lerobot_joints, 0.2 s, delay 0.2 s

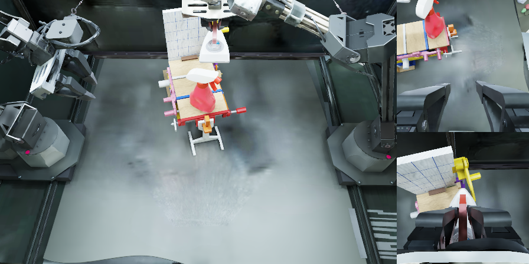R joints -15 25 -44 -29 101 70, 217 -24 306, 48 -4 -87, -3 -100 3, 10. L joints -6 -49 31 5 71 -8, -5 247 317, 1 -60 -80, -100 -1 0, 34. Camera -428 0 810, 54 2 -84, 2 -100 -1
{"right_j1.pos": -14.9, "right_j2.pos": 25.1, "right_j3.pos": -44.1, "right_j4.pos": -29.3, "right_j5.pos": 101.4, "right_j6.pos": 69.6, "right_grip.pos": 16, "left_j1.pos": -6.2, "left_j2.pos": -48.7, "left_j3.pos": 30.8, "left_j4.pos": 4.6, "left_j5.pos": 70.9, "left_j6.pos": -7.6, "left_grip.pos": 56}

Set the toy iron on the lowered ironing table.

{"right_j1.pos": -16.4, "right_j2.pos": 29.8, "right_j3.pos": -45.3, "right_j4.pos": -28.8, "right_j5.pos": 96.0, "right_j6.pos": 71.0, "right_grip.pos": 0, "left_j1.pos": -6.2, "left_j2.pos": -48.7, "left_j3.pos": 30.8, "left_j4.pos": 4.6, "left_j5.pos": 70.9, "left_j6.pos": -7.6, "left_grip.pos": 57}
